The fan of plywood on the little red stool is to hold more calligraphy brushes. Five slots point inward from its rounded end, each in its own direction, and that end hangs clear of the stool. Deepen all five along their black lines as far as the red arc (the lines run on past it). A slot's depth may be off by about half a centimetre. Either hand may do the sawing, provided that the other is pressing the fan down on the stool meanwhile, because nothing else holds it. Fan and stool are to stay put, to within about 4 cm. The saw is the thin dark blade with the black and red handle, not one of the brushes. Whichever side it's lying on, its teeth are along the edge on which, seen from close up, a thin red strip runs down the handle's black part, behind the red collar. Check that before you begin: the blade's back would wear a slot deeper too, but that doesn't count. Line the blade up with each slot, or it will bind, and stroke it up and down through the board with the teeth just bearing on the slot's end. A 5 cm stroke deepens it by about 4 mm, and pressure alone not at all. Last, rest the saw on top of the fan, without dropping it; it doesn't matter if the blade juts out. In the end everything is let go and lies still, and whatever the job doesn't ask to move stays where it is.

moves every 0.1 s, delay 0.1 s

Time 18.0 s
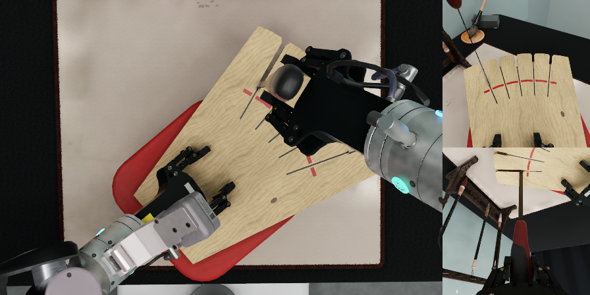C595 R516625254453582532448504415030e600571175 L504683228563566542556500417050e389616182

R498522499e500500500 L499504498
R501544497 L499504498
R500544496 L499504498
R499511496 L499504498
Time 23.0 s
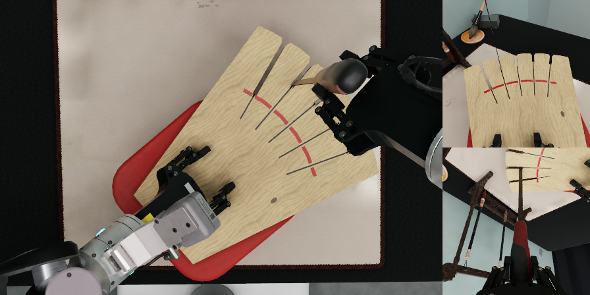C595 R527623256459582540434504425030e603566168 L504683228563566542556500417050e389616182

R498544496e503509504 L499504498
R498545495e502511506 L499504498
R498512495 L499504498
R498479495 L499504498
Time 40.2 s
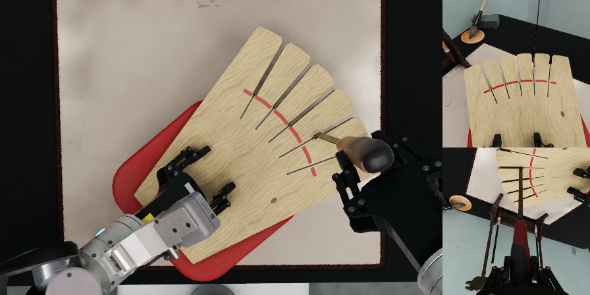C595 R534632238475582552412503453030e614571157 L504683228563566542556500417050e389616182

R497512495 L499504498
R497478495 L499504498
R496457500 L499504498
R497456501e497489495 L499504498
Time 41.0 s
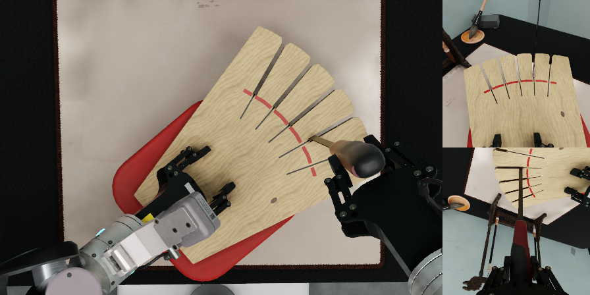C595 R533632237475582552412503452030e613572158 L504683228563566542556500417050e389616182

R497511496 L499504498
R497478495 L499504498
R496457500 L499504498
R497456501e497489495 L499504498
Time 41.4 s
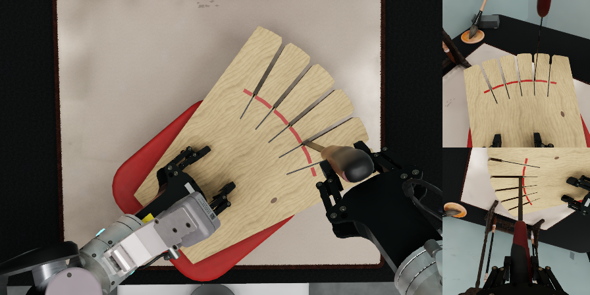C595 R532629235475583550412502452030e613573159 L504683228563566542556500417050e389616182

R497489501e501502501 L499504498
R496522501 L499504498
R496544496 L499504498
R496545495 L499504498
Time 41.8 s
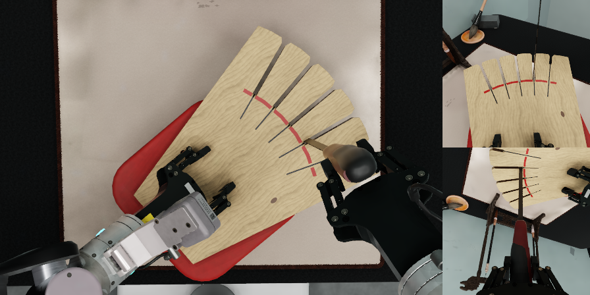C595 R531632236475582552412503453030e614574158 L504683228563566542556500417050e389616182

R517524507 L499504498
R538504520 L499504498
R548486530 L499504498
R546479528 L499504498
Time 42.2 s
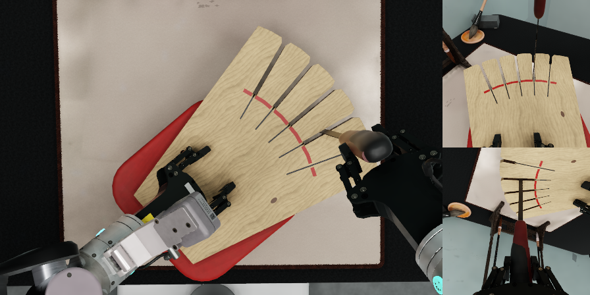C595 R542636242475583550413503451030e617579156 L504683228563566542556500417050e389616182

R537478519501503501490 L499504498
R529480511501504502490 L499504498
R522482488500509501490 L499504498
R521482472500515500490 L499504498
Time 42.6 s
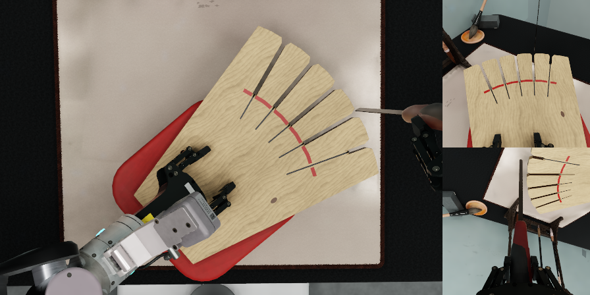C595 R556629244478582552409501459030e620581151 L504683228563566542556500417050e389616182

R507482473501510500490 L499504498
R495481483502505500490 L499504498
R494488492 L499504498
R497496498 L499504498
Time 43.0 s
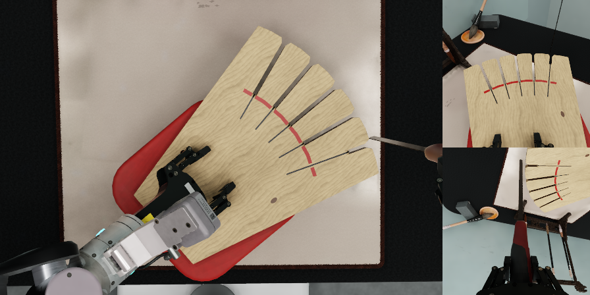C595 R556623236483582555405502468030e622580145 L504683228563566542556500417050e389616182

L499504498
L499504498
L499504498
L499504498
L499504498
L499504498
L499504498
L499504498
L499504498
L499504498
L499504498
R499499499499500500490 L499504498
R499499499498500499490 L499504498
R493498497 L499504498
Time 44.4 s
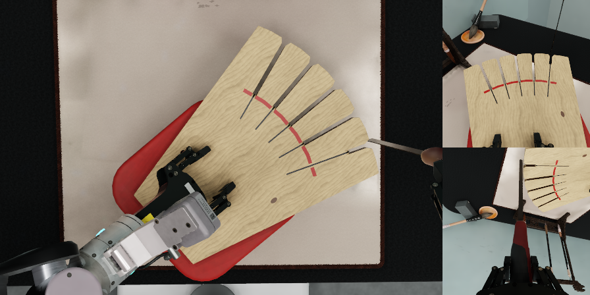C595 R556623235483583554405502468030e621579145 L504683228563566542556500417050e389616182

R486497495 L499504498
R482498493 L499504498
R482499493 L499504498
R485499494 L499504498
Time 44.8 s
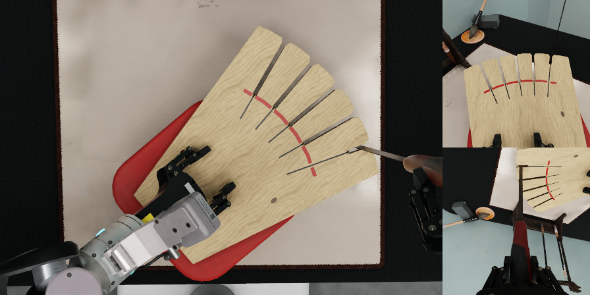C595 R549623233484583553405502468030e619576148 L504683228563566542556500417050e389616182

R488499495 L499504498
R492515497 L499504498
R494532497 L499504498
R496543496 L499504498
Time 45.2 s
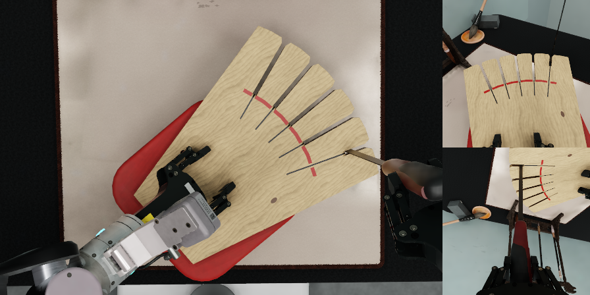C595 R545628233484582555405503468030e618575149 L504683228563566542556500417050e389616182

R497543496 L499504498
R498510496 L499504498
R498477496 L499504498
R498456501 L499504498
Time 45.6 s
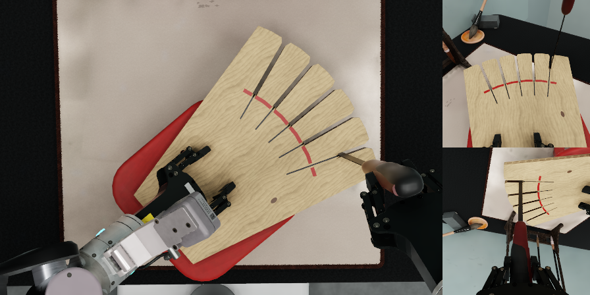C595 R544635231484584553405502468030e619577151 L504683228563566542556500417050e389616182

R498455503e496489499 L499504498
R498488503e500502502 L499504498
R497521502 L499504498
R498542497 L499504498
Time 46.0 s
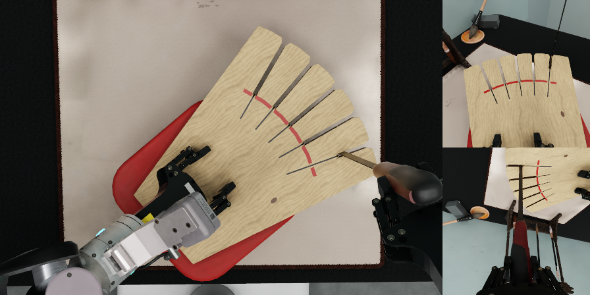C595 R543628232484582555405503468030e618575151 L504683228563566542556500417050e389616182

R498543496 L499504498
R498510496 L499504498
R498477496 L499504498
R497456501 L499504498
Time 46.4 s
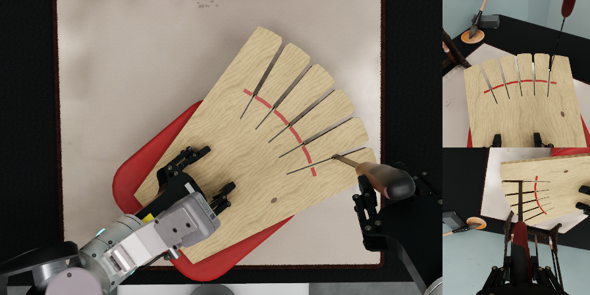C595 R542634230484584552405502468030e618577152 L504683228563566542556500417050e389616182

R498455503 L499504498
R498488502e499500501 L499504498
R498521502 L499504498
R498542497 L499504498
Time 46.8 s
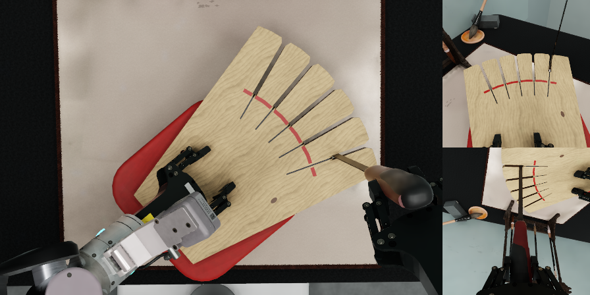C595 R541628231484582555405503468030e617575152 L504683228563566542556500417050e389616182

R498543496 L499504498
R498510496 L499504498
R498477496 L499504498
R498456502 L499504498
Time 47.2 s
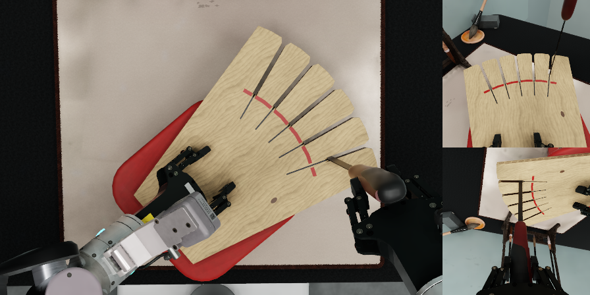C595 R540634229484584552405502468030e618577154 L504683228563566542556500417050e389616182

R498454503 L499504498
R498488503 L499504498
R498521502 L499504498
R498542497 L499504498
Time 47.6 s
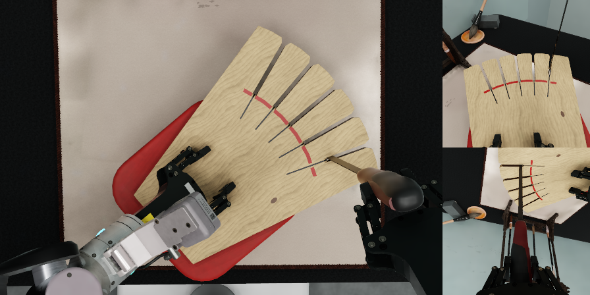C595 R539628231484582555405503468030e617575154 L504683228563566542556500417050e389616182

R498543496 L499504498
R498510496 L499504498
R498477496 L499504498
R498456501e497489497 L499504498
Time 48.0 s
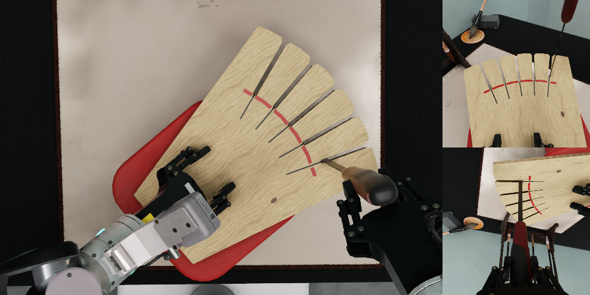C595 R538634229484584552405502468030e617577155 L504683228563566542556500417050e389616182

R498455503e496487497 L499504498
R497488503 L499504498
R498521502 L499504498
R498542497 L499504498
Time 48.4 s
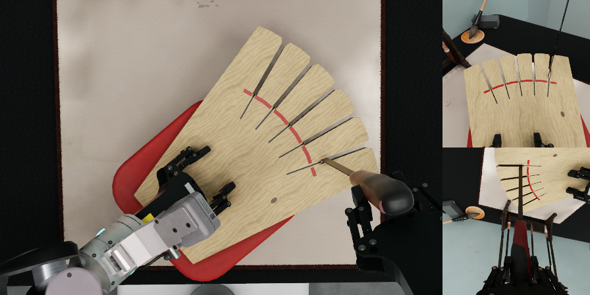C595 R537628230484582555405503468030e616575155 L504683228563566542556500417050e389616182

R498543496 L499504498
R498510496 L499504498
R499477496 L499504498
R498456501 L499504498
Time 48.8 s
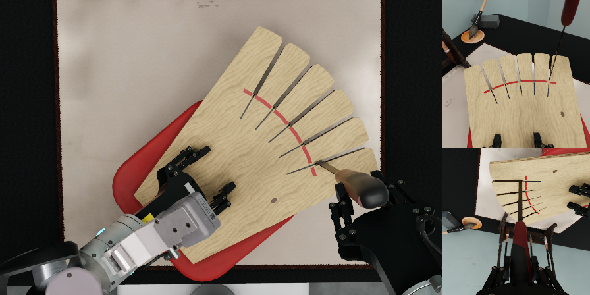C595 R537634228484584552405502468030e616576156 L504683228563566542556500417050e389616182

R498454503 L499504498
R498488503 L499504498
R498521502 L499504498
R498542497 L499504498
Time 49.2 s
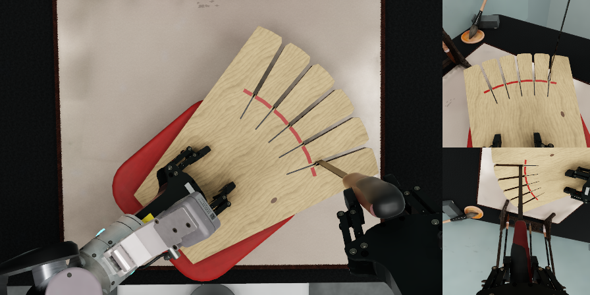C595 R536628229484582555405503468030e615574156 L504683228563566542556500417050e389616182

R498543496 L499504498
R498510496 L499504498
R498478496 L499504498
R497457502 L499504498
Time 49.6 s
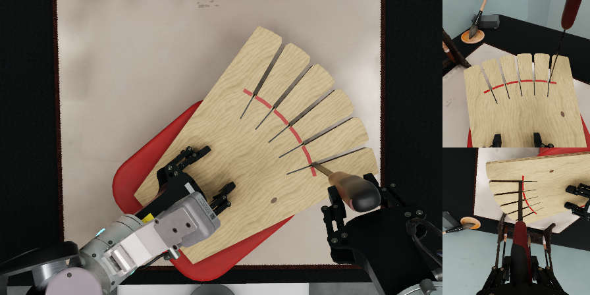C595 R535635228484584552405502468030e616576157 L504683228563566542556500417050e389616182

R497454503 L499504498
R510471507 L499504498
R522488512 L499504498
R524498510 L499504498
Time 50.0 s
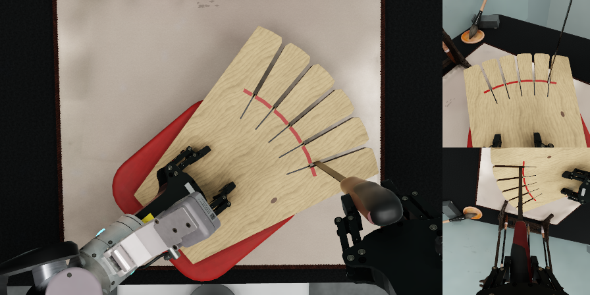C595 R538622229484583554406503467030e615573155 L504683228563566542556500417050e389616182

R518499507 L499504498
R509499504 L499504498
R504500502e501497495 L499504498
Re500496496 L499504498
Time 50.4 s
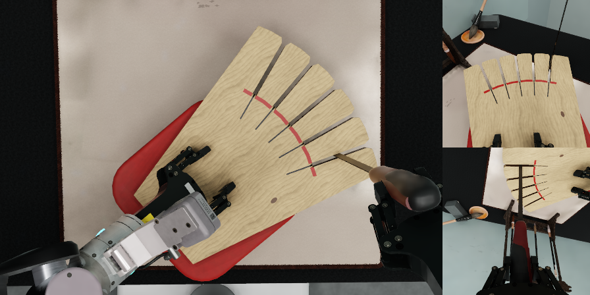C595 R542623231484583553405502468030e617575152 L504683228563566542556500417050e389616182

R502498501 L499504498
R501498501 L499504498
L499504498
L499504498
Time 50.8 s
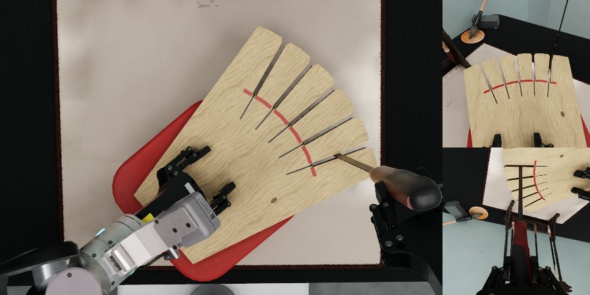C595 R543622231484583554405502468030e617573151 L504683228563566542556500417050e389616182

L499504498
L499504498
L499504498
L499504498
L499504498
L499504498
R500477500 L499504498
R500455500 L499504498
R497463503503511508490 L486487506500498501500
R496486502503522516490 L472471515500496501500
R495504498500526519490 L458466527504489498500
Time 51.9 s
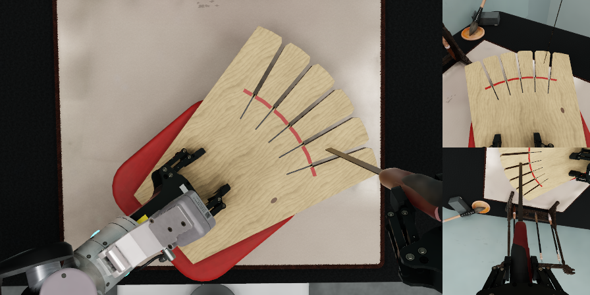C595 R542610231483580557402491483030e616570150 L499680229561568542558499418050e385614179

R494506497498526519490 L452471533507484496500
R492509497496525520490 L447480530506482497500
R491509497495525521490 L447481529506481497500
R490513497493524521490 L447481528506481497500
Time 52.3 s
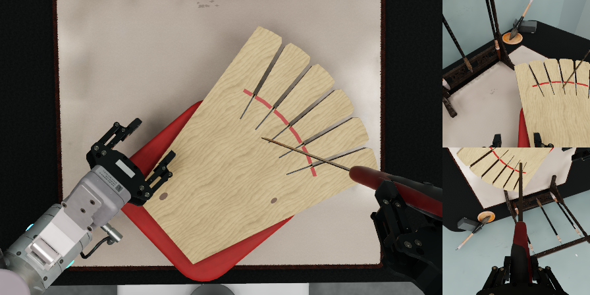C595 R539613231482577562410462521030e617572149 L479671241551561560576501435050e377609168

R490516497491523521490 L447482528506482496500
R488525496489522522490 L447482528506482496500
R486531496488521522490 L446483529506481497500
R485541495486519523490e502512507 L446482529506481497500e494500482
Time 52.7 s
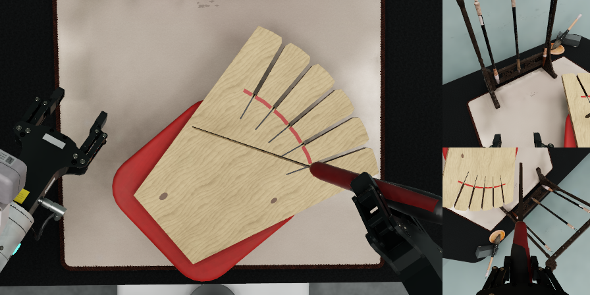C595 R533621230476578558439441553030e618575150 L459666253537554576590500456050e372607159

R484545495484518523490 L446481528506481497500e495500484
R485549494482517523490 L467488517504489498500
R484549494482516523490 L489493507502497500500
R485548493480514523490 L500495503
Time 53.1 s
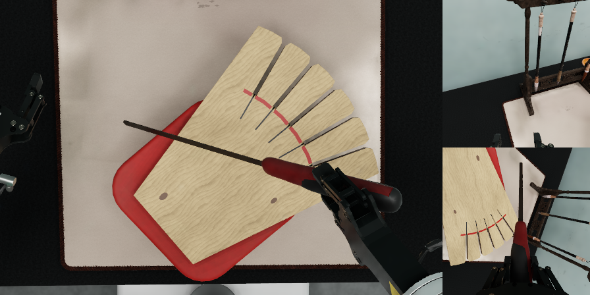C595 R526638229461578549477440577030e619582153 L446663260525550583596500471050e370607155

R485544494478513523490 L500495503
R486540496477511523490 L500495503
R487538496477510523490 L499495503
R488541497476508522490 L499495502
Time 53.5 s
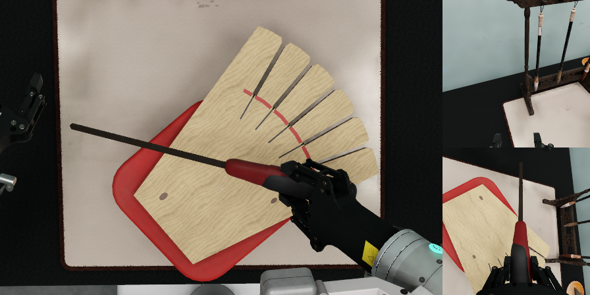C595 R519653227441573534508464593030e620592156 L446662260525550583596500471050e370607155

R488545496475506522490e497529511 L500497502
R490555497478504520490e494532516 L500498501
R491563496481503518490
R496550496488501509490
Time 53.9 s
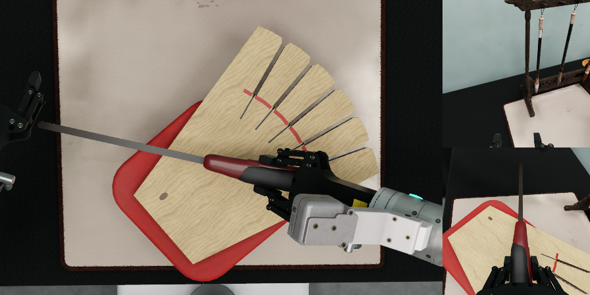C595 R514672227421558519520496598030e619601161 L446661260525550583596500471050e370607155

R499532496495500502490
R498515498
R499512498
R499507498
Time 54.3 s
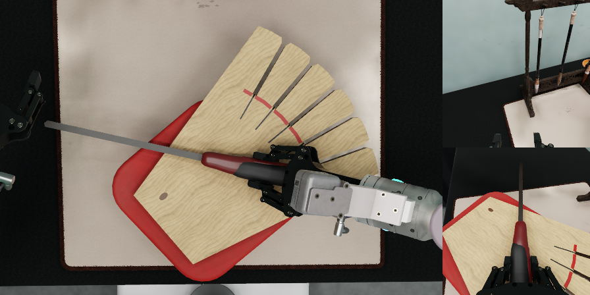C595 R514682227420558517521500598030e617606164 L446661260525550583596500471050e370607155

R499503498
R499501498
R498501499
R498501499
hold
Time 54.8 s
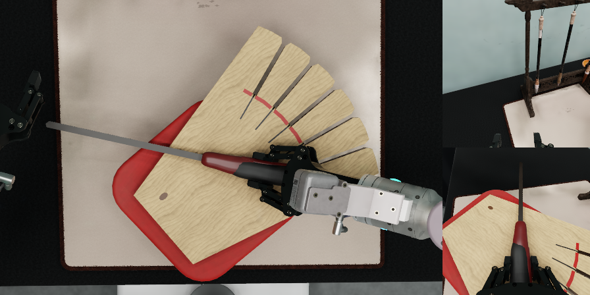C595 R514683226420558517521500598030e616606165 L446661260525550583596500471050e370607155

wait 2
R500500500500500500522
R500500500500500500522
R500500500500500500519
hold
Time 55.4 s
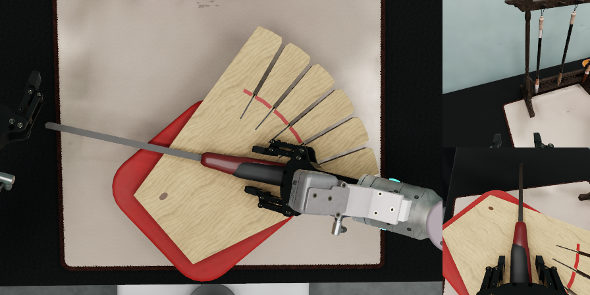C595 R514682226420557517520500598050e616606165 L446661260525550583596500471050e370607155

hold
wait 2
R503488499
R505475499500500499500
R512464500
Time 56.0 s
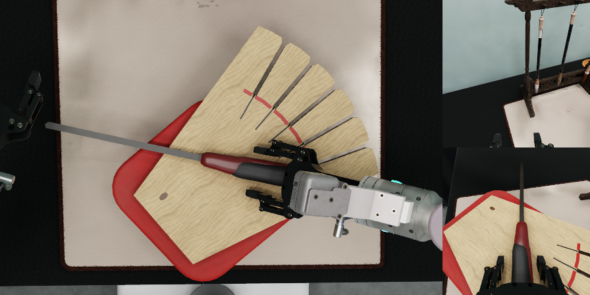C595 R515679226420558516521501598050e618604162 L446661260525550583596500471050e370607155

R517462499
R524461498
R528459496
R518474499
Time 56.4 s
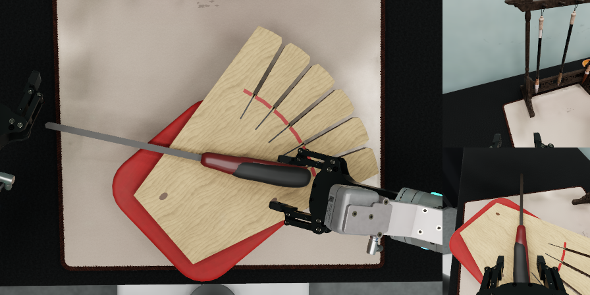C595 R523664223420559515520501598050e621600155 L446661260525550583596500471050e370607155

R506489501
hold
hold
hold
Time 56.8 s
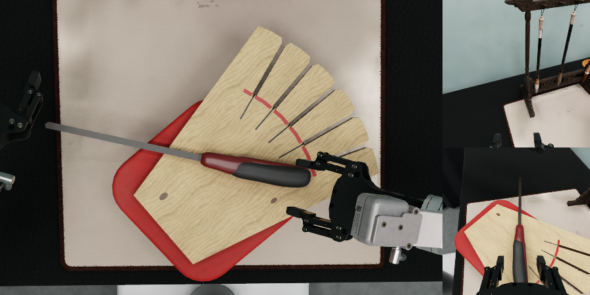C595 R525661224420558517520500598050e623599151 L446661260525550583596500471050e370607155

hold
hold
hold
hold
